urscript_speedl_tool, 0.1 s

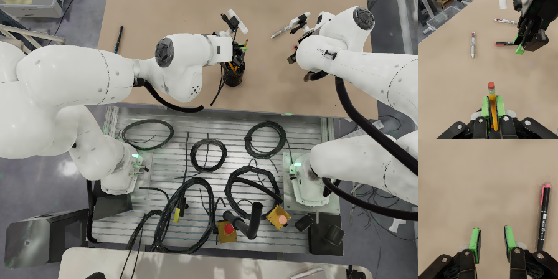R 335 891 554, -21 95 24, 81 3 58, 28. L 112 763 506, 65 62 44, 57 0 -82, 6. Camera 983, 0 97 24, 100 0 0

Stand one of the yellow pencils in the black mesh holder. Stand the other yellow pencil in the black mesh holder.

speedl(in_tool([-0.119, 0.207, 0.039, -0.11, -0.33, 0.30]), a=5) # right
rq_move(167) # right
speedl(in_tool([-0.121, 0.001, 0.063, 0.00, 0.00, 0.00]), a=5) # left
rq_move(255) # left
